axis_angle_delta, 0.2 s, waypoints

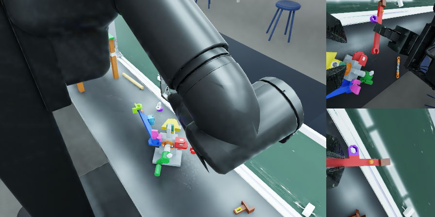R 266 -282 103, 39 -25 -89, -48 -87 4, 16. L 231 -99 183, -24 -67 -70, -94 33 0, 44. Camera -169 -601 717, 42 62 -66, 83 -56 0

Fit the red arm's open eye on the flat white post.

right position: 0.0 1.1 0.1; rotation: -0.04 -0.18 -0.98 18.8; gripper: 0.0
left position: 0.0 0.0 0.0; gripper: 4.5
